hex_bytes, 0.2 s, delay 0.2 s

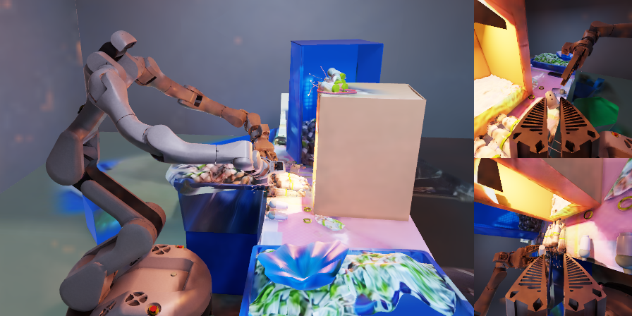R 137 700 1693, 29 50 81, 4 84 -54, 45. L 150 709 1811, 23 37 -90, -96 -7 -27, 32. Camera 850, 0 34 94, 100 0 0

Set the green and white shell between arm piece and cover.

7F37ED81583F7D880FA1582E8368787BD81682FC1C
